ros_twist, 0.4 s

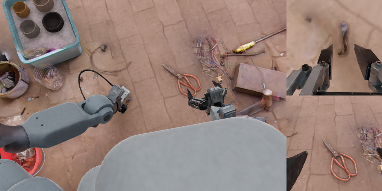R 306 -220 232, 81 10 -58, 13 -99 1, 101. L 328 84 48, 22 -25 -94, -74 -68 1, 32. Camera 98 35 1189, 21 -4 -98, -17 -98 0

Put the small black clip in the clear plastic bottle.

right_twist: {linear: {x: 0.000, y: 0.000, z: 0.000}, angular: {x: 0.00, y: 0.00, z: 0.00}}
right_gripper: {position: 0.101}
left_twist: {linear: {x: 0.006, y: -0.016, z: -0.022}, angular: {x: 0.00, y: 0.00, z: -0.09}}
left_gripper: {position: 0.032}
